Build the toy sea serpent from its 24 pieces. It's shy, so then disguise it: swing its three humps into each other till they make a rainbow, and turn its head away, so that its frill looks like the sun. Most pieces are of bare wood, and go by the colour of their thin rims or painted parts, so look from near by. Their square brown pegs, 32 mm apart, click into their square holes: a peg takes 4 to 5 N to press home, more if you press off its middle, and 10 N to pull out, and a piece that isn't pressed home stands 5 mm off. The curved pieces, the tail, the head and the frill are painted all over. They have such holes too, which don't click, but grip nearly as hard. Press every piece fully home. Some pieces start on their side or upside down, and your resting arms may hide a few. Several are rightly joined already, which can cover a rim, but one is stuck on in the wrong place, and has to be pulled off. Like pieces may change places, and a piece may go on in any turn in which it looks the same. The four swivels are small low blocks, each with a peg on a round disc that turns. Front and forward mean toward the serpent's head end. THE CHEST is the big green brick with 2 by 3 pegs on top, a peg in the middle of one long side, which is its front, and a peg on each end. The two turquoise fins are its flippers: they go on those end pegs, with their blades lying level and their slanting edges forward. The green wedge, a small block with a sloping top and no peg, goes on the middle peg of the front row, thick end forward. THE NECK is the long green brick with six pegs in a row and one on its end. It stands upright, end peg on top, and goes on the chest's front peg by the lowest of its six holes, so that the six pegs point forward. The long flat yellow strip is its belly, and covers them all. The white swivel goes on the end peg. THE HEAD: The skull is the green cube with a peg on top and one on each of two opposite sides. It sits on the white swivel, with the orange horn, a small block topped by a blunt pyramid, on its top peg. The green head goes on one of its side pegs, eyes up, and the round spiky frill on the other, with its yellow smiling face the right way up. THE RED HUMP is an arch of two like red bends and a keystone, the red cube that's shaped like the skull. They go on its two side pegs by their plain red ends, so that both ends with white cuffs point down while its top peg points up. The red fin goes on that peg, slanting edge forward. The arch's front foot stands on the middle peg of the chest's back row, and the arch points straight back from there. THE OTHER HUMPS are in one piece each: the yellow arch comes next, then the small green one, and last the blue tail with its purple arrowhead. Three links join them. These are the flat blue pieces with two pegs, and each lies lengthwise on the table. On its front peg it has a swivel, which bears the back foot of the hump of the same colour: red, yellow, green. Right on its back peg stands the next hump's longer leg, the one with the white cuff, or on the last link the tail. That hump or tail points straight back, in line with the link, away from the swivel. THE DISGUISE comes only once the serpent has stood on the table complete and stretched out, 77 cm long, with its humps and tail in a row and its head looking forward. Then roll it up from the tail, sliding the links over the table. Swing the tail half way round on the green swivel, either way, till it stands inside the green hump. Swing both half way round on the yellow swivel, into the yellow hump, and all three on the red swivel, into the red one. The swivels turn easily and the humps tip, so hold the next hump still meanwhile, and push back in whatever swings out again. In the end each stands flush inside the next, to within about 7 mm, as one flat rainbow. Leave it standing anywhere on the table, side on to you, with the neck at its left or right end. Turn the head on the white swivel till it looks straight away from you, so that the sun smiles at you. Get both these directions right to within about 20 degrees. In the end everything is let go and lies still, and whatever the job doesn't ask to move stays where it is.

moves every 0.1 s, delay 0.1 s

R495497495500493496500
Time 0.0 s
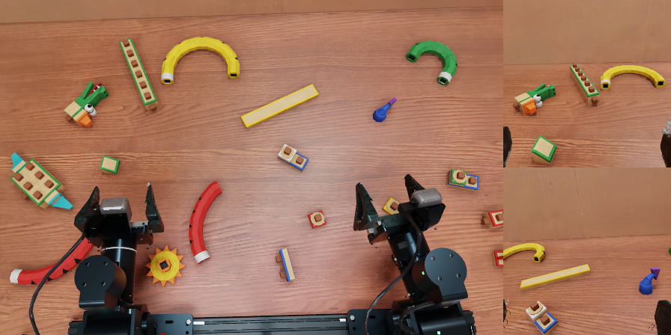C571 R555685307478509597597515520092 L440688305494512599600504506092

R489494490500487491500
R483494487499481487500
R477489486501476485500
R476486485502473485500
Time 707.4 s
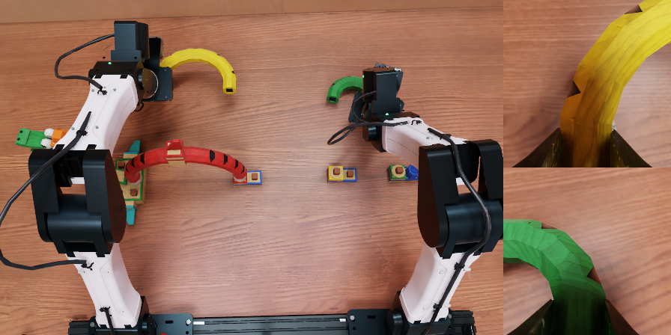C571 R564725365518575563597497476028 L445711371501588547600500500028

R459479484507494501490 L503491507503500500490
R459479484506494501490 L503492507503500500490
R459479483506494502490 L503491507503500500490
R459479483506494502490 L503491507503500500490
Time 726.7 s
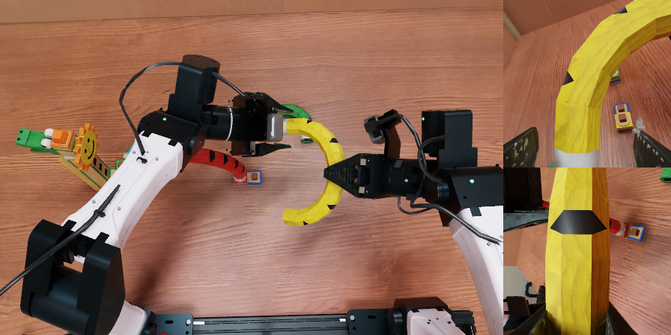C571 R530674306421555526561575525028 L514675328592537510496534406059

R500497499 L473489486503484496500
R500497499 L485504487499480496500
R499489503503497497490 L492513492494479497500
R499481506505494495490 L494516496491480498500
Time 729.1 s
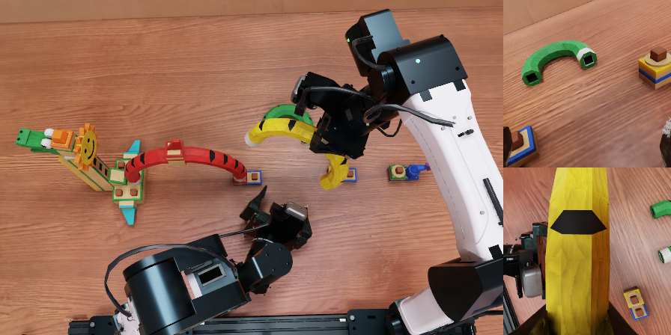C571 R524669318457590500537518591028 L514718309533528590589522461091

R501514515511483482490 L479503504501490501500
R502518516509482480490 L483504503500492503500
R504523517508481479490 L487503503501494502500
R504527518506481478490 L489502503501494502500
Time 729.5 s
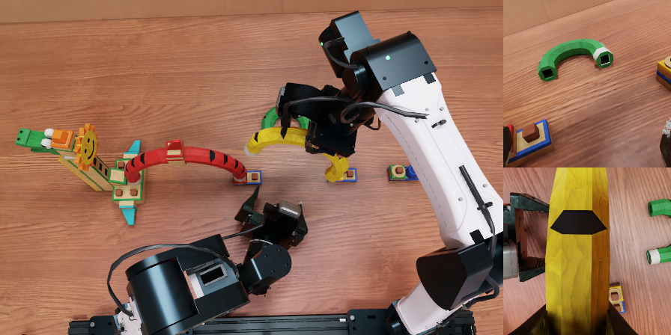C571 R523675320470595499522508597028 L511718309528527592592521467091

R506533514505483480490 L489502503501495502500
R507535512505486483490 L490502503501495502500
R510534508504489486490 L490503503500495503500
R511534503501491487490 L490503503500495503500
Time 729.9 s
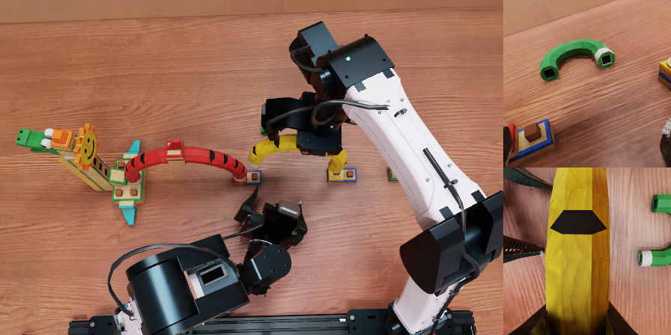C571 R522686323486599498504503600028 L511718309527526593592520467091

R509524502501494490490 L490502503501495502500
R507521503501496492490 L491501503501496502500
R506518505502498494490 L491501503501496502500
R505518505502499494490 L490502503501496502500
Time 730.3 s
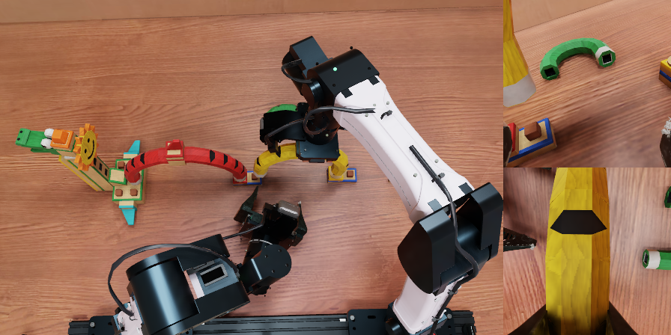C571 R523693323491600497499503600028 L511718309527527593592521467091

R505516504501500495490 L490502503501496502500
R505515504501500495490 L490503503501496503500
R505514504501500495490 L490503502500496503500
R505513503500500495490 L491503502500496503500
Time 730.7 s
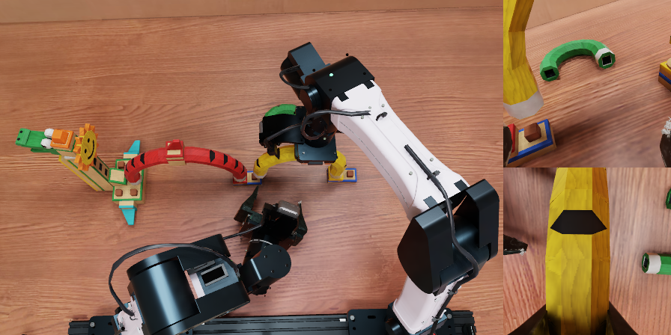C571 R523697324491600498499501600028 L511718309527526593592520467091

R505507503501500495490 L491502502500496503500
R505501503502500496490 L490502503500496503500
R505500503503500496490 L491501503501496503500
R505500503503500496490 L491501503501496502500
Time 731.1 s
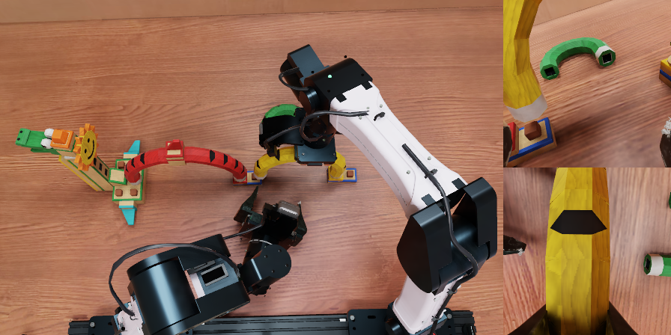C571 R523698323491600498499502600028 L511718309527527593592521467091

R505500503503500496490 L491501503501496502500
R505500503502500496490 L491501503501496502500
R505499503502500496490 L491501503501496502500
R505499503503500496490 L491501503501496503500
R505499503503500496490 L491502503501496503500
R505499503502500496490 L491501503501496503500
R505499503502500497490 L491501503501496503500
R504499503503500497490 L491501503501496503500
R504499503503500497490 L491502503501496503500
R505499503502500496490 L491501503501496503500
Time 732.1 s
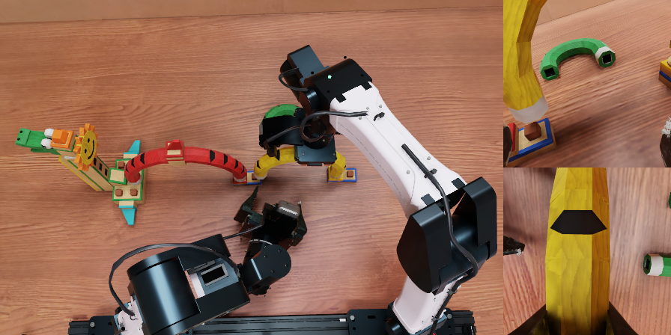C571 R523698324491600498499502600028 L511718309527526593592520468091

R505499503502500496490 L492502502500496502500
R505498503502500497490 L492502502500496502500
R505498503502500496490 L492501502501497502500
R505498503502500496490 L493501502501497502500
